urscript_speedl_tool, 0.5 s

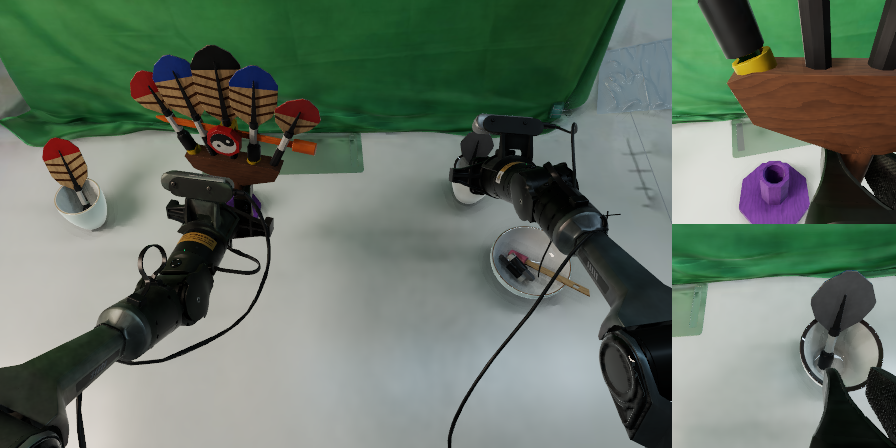R 244 704 517, -5 75 66, 100 7 -1, 23. L -130 657 449, 21 35 91, 98 -2 -21, 22. Camera 824, 1 86 51, 100 -2 0

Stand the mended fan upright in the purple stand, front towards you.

speedl(in_tool([0.000, 0.000, 0.000, 0.00, 0.00, 0.00]), a=5) # right
rq_move(195) # right
speedl(in_tool([0.000, -0.074, 0.077, 0.08, 0.16, 0.02]), a=5) # left
rq_move(255) # left
